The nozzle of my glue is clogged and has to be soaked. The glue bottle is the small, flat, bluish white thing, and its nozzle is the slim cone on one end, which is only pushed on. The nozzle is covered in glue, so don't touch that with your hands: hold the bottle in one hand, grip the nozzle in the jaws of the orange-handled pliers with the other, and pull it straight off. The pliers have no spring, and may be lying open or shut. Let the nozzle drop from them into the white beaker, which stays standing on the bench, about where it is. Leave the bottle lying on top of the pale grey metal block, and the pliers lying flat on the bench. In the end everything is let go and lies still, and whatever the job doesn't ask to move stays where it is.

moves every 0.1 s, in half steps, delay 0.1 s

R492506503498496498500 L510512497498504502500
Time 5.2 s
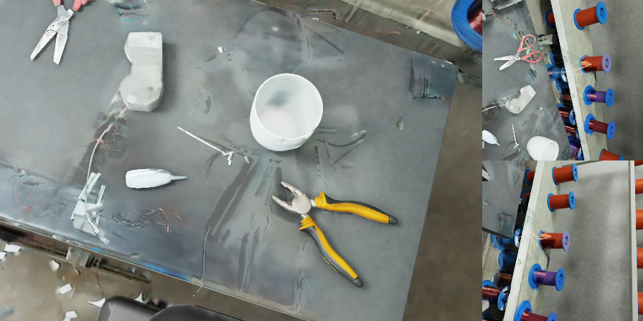C574 R606655275505526596600499495107e566680163 L419625307555559559574497433107e373629214

R482514504496492498500 L520526496498506504500
R461534509492482497500 L541558491495514511492e503484475
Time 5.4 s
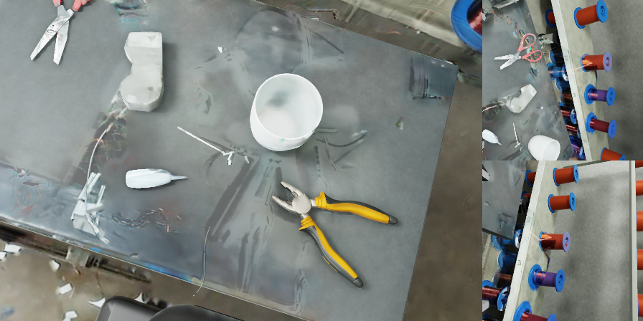C574 R605655275504527596600499497107e567680163 L421626307556560558573498432107e374629213

R445548512489474495500e538462445 L557582487492520517491e501478476
R427566514485464494500e556452443 L570608480486524520486
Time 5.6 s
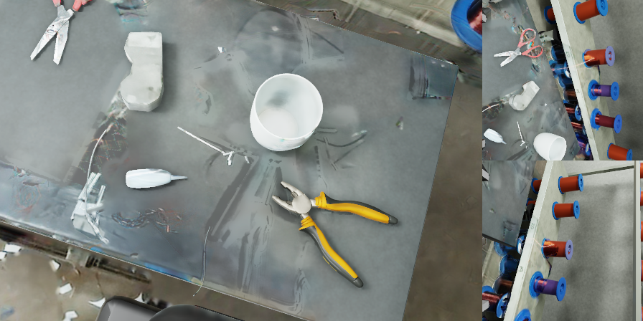C574 R601658276497529596600497504107e569677159 L425632306556562555569501428103e374628212

R417580514479460492500 L576612481488528519491
R409582514479458492500 L582612481488530519488
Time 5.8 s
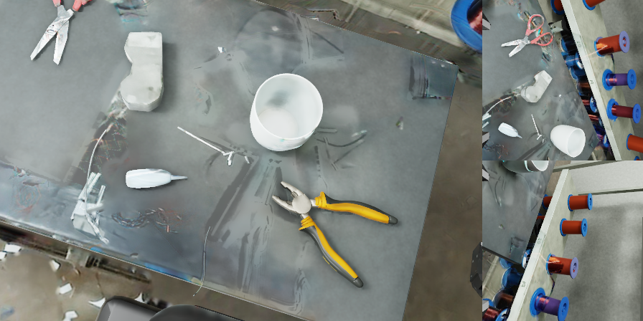C574 R593665278486534593598494517107e575673154 L432642305555568547563503422095e373626212

R407578517481456492500 L585610482486528522491
R407578515481456492500 L585610482486530522487
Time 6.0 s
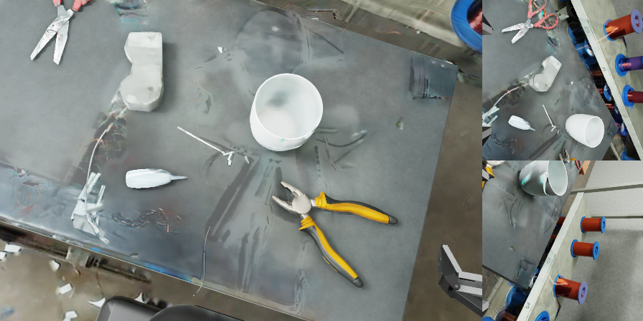C574 R584673280473541587594493533107e581670153 L440653304554574540555505417088e372625216

R409574514481458492500 L585610482488532519491
R411574516481458492500 L586612480486530520488
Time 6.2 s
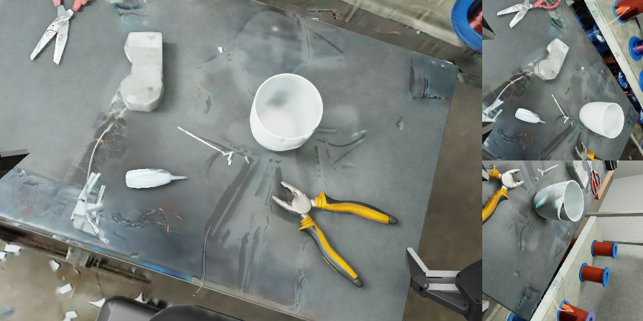C574 R575681281461548579588493547107e589667156 L448664303552579532546506411081e371622226

R411572516483456490500 L586612480486530522491
R413570516483456490500 L585612482486530522487
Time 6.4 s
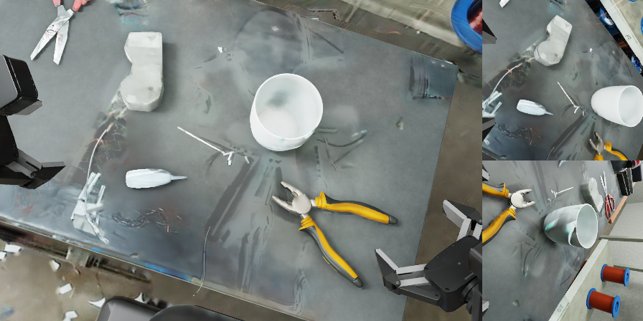C574 R566688283452554569580495560107e596666162 L456675302548584525537506407074e371618239

R413570516483456492500 L584612480486530522491
R427560516487462491500 L578606481486528520489
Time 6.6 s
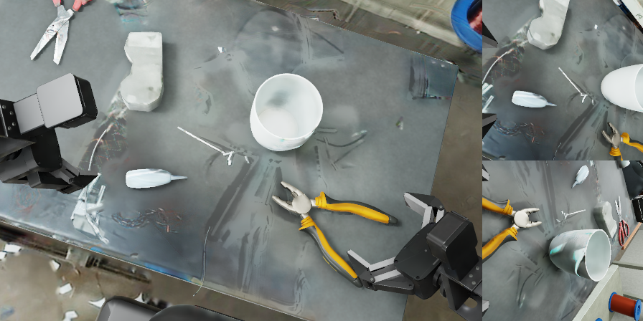C574 R556696284443560557569497572107e602665170 L465686302544588517527505404066e375615255

R439550515489468491500 L575600483488528519493
R459532511493480495500 L551572488492520515493
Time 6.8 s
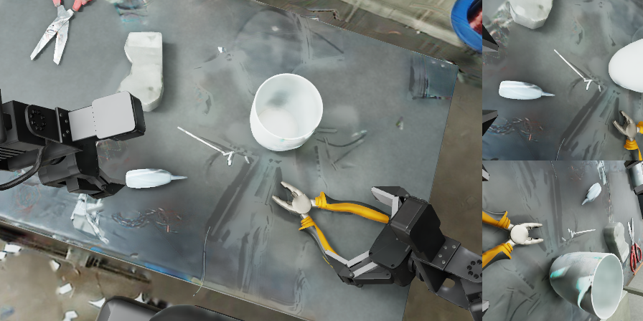C574 R549702285439564546559499581107e605665179 L473696301539592510518503402060e383614270

R475518509496488498500 L535548488493512509500
R488508503498494498500 L515522494496506504500
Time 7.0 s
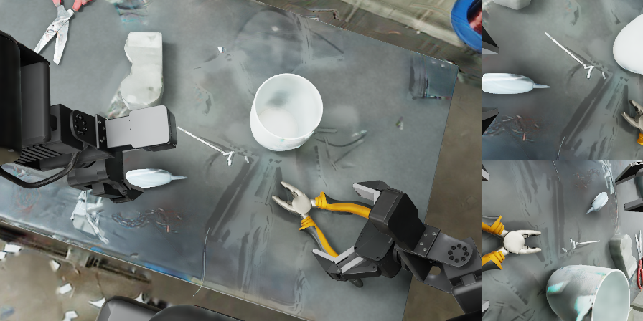C574 R546705286437566540554500584107e606666184 L477702300535594505512501401057e390614280

R496502502 L506508495
hold
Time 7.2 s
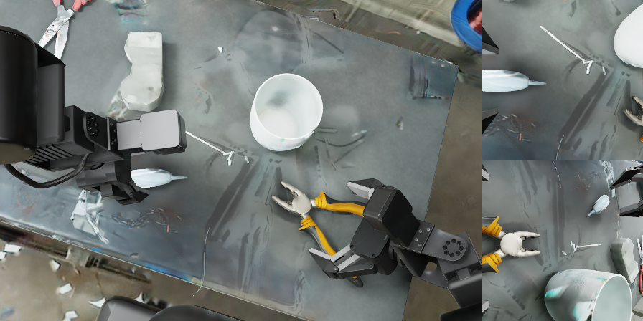C574 R545706286436567539552500585107e606666185 L479704299534594504510500401056e392614282

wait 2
R501508506 L500512500
R505516509 L502524500
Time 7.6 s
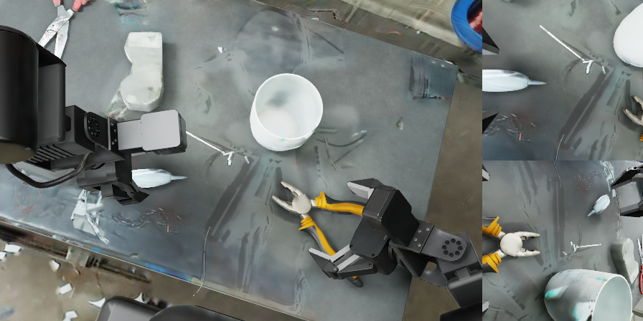C574 R545706286437567539552500585107e606666185 L479705299534594504510500400055e392614283

R505528506 L504530500500500498491
R502536502 L502534500500500500491
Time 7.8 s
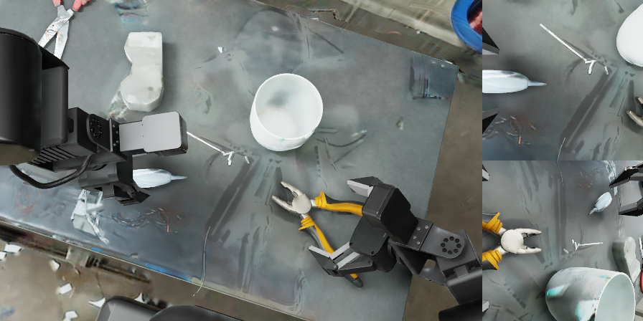C574 R545708287437567539552499585107e605667186 L479707300534594504510501400054e393615283

R500534498 L500532496498498500491
R500530496 L500526496498500500495
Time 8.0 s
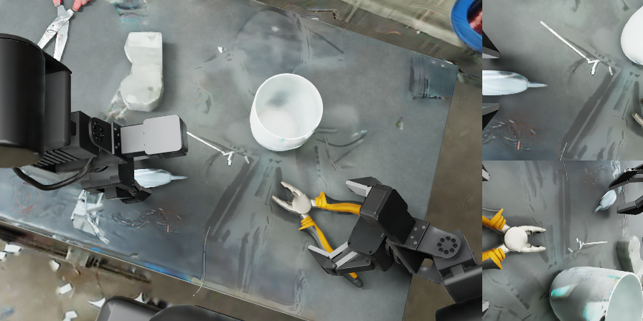C574 R545711288437567539552499585107e605667186 L479710300534594504510501401047e393616284

R508512499498500500486 L498512498498500500460
R518496500498500500486 L500500498500500500460
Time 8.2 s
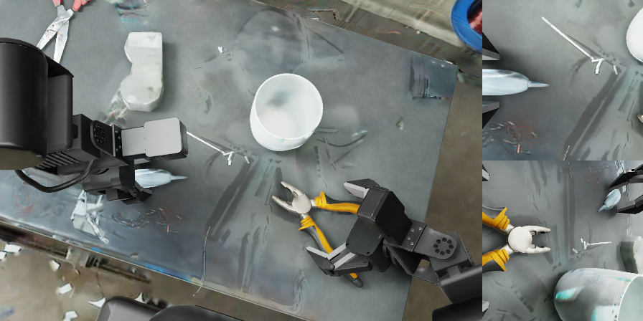C574 R546713287437567539552500585105e605668185 L479712300534594503510500401038e394617284

R522488501500502500476 L502498500500500500468
R521488504502502500483 L500498500500500500474
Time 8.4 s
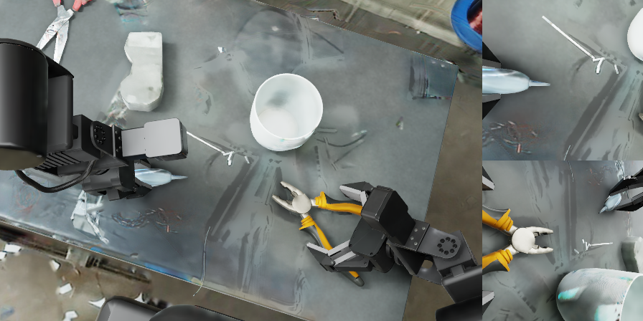C574 R547712287436567538552500586093e605667185 L479713300534594503510500401026e394617284

R512496501500500500489 L500488500500500500474
R508500501 L500476500500500500474
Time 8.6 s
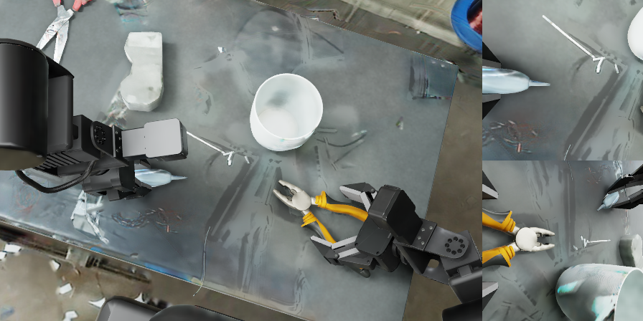C574 R548711287436566539552500586083e606667185 L479713299534594503510500401026e394617284

R502506504500502500513 L502470502
R499512506500502500513 L502468504
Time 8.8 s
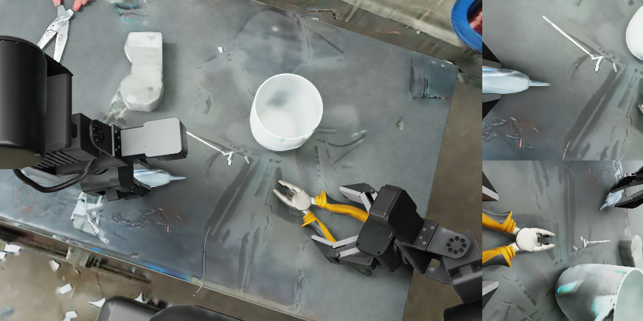C574 R548711287436566539552500586081e606666185 L479710299533594503510499400026e393616284

R491516507498500500523 L502480504
R485516508500500500516 L502490504
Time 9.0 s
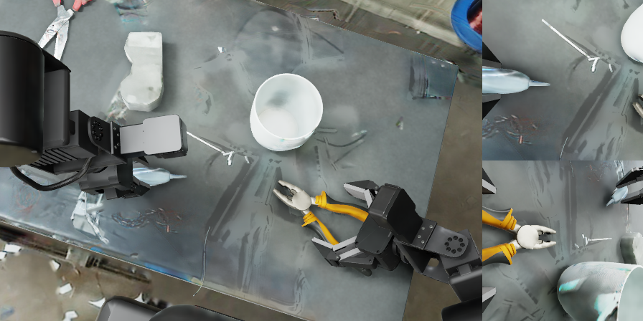C574 R548712288436566539552500585093e605667185 L479708299533594503510500400026e393615283

R491510505500500500510
R498506500
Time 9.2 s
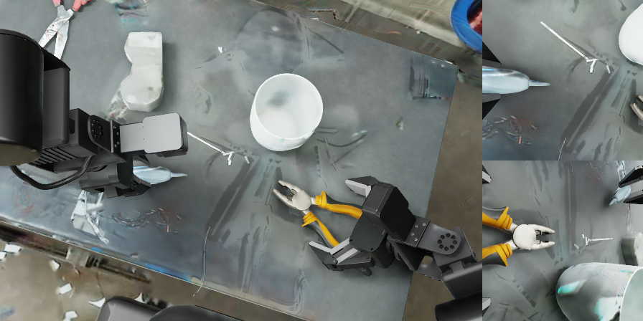C574 R547713289436566539552500585105e604668186 L479707299534594503510500400026e393615283

hold
hold
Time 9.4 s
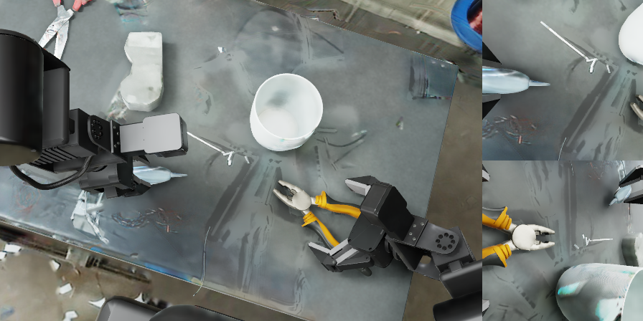C574 R546714289436566539552500585106e604668186 L479707299534594503510500400026e393615283

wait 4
R502482498
R504464496
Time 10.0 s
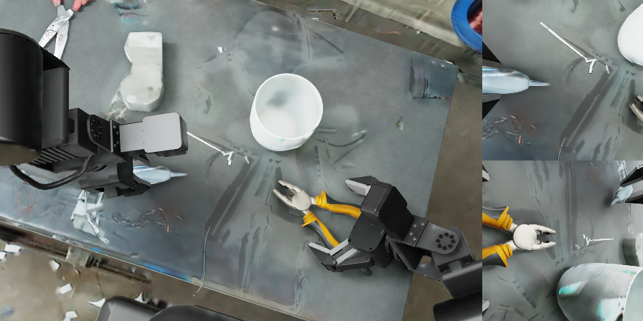C574 R547714289436567539552500585106e604668186 L479707299534594503510500400026e393615283

R524462479502500500495
R544472461502500500495
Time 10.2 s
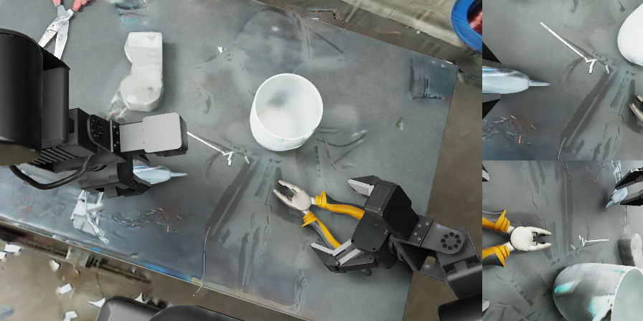C574 R547710288436566539552500585106e606667185 L479707299534594503510500400026e393615283

R550484448498502498476
R546486444498502498478
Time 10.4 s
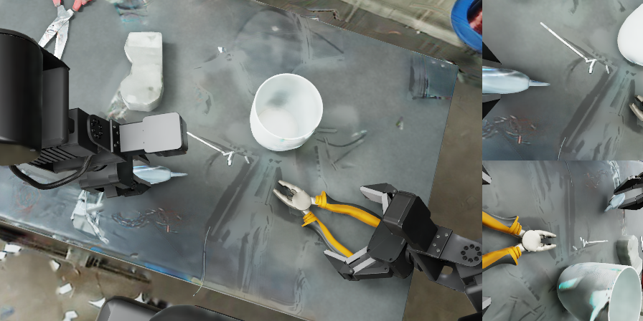C574 R552707284436566539552500585100e608663181 L479707299534594503510500401026e393615283

R540488445500500500464
R536494448500500500475
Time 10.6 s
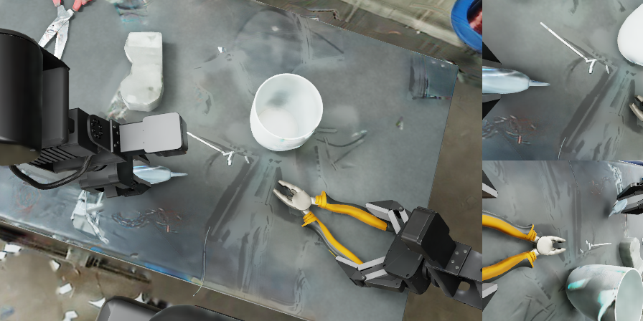C574 R557705278436566539552500585080e610659175 L479707299534594503510500401026e393615283

R524514463498500500481
R511530477498500498492
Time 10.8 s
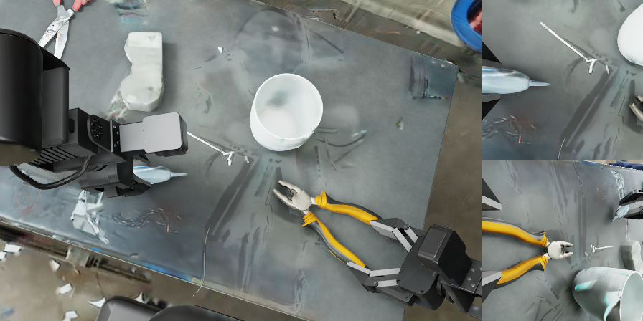C574 R560705274436566540552499585061e611655170 L479707299534594503510500401026e393615283

R505536489
R499536494
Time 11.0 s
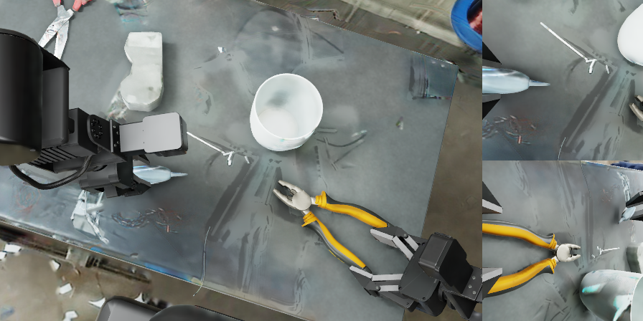C574 R561708272437567539552499585057e611655168 L479707299534594503510500401026e393615283

R503522506498496502506
R508508515500490502506
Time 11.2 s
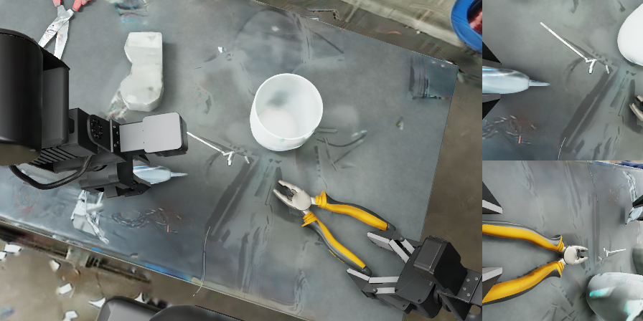C574 R561711272436567538552500586057e611656169 L479707299534594503510500401026e393615283

R513500529502484500514
R514500531500482498511
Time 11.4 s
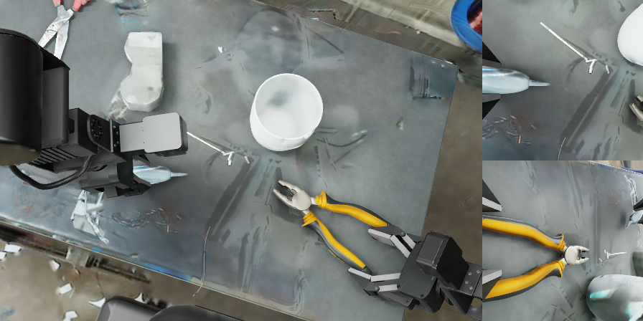C574 R562712273434566535547501588062e611657172 L479707299534594503510500401026e393615283

R514496533502476498507
R513494529502470500500
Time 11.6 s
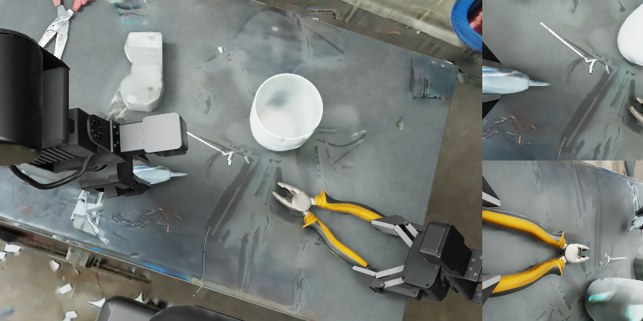C574 R563712276432567529540501592070e612658177 L479707299534594503510500401026e393615283

R511494523502478500500
R508494521502486500500
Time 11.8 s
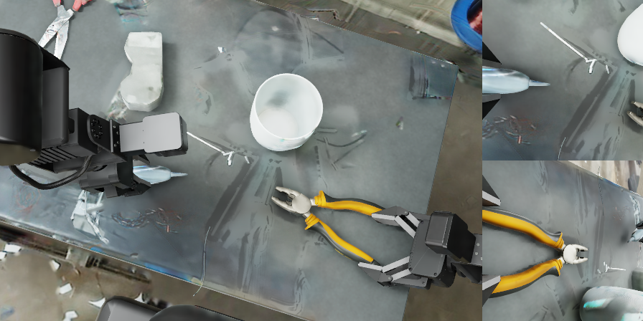C574 R564712278429567522530501595071e612659182 L479707299534594503510500401026e393615283

R503484508502492500500
R500472500
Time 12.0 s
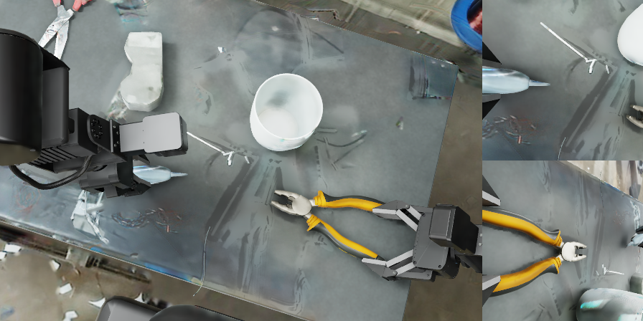C574 R565711279428567519526500597071e612659184 L479707299534594503510500401026e393615283

R486466504
R473470513
